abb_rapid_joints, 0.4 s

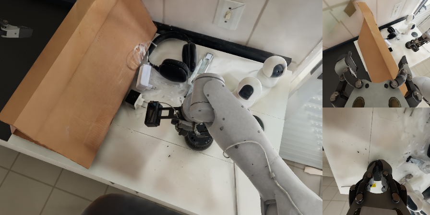R joints 7 -83 2 -64 -2 -46 80, 466 44 87, -5 23 -97, 97 24 1, 5. L joints 81 5 -126 -88 -20 -17 -71, 456 446 432, 76 -33 -56, -39 -92 1, 121. Camera 177 -13 904, 37 15 -92, 37 -93 0
T_ROB_R: MoveAbsJ [7.2,-82.7,2.4,-63.6,-1.6,-46.5,79.9], vmax, fine, tool0;
T_ROB_R: g_MoveTo 5.0;
T_ROB_L: MoveAbsJ [81.3,5.3,-126.3,-88.3,-20.1,-16.6,-71.2], vmax, fine, tool0;
T_ROB_L: g_MoveTo 120.6;

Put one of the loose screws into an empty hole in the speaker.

T_ROB_R: MoveAbsJ [18.7,-87.4,-13.7,-68.6,2.1,-49.7,87.9], vmax, fine, tool0;
T_ROB_R: g_MoveTo 0.9;
